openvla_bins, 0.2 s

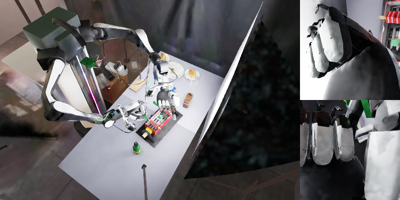R -37 101 1217, 49 36 79, -60 80 1, 9, tips 34 87 69, 35 51 74, 22 74 4, 40 70 -7, 51 71 -24. L 125 57 988, 71 49 -50, -3 74 68, 79, tips 30 -120 86, 32 -15 89, 20 -70 21, 33 -71 6, 48 -69 -7. Camera 1161, 0 -56 -83

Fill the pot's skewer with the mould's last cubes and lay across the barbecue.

128 128 128 128 128 128 0 128 128 128 128 128 128 128 128 128 128 128 128 128 128 128 128 128 128 128 128 128 216 128 128 128 128 128 128 128 128 128 128 128 128 128 128 128
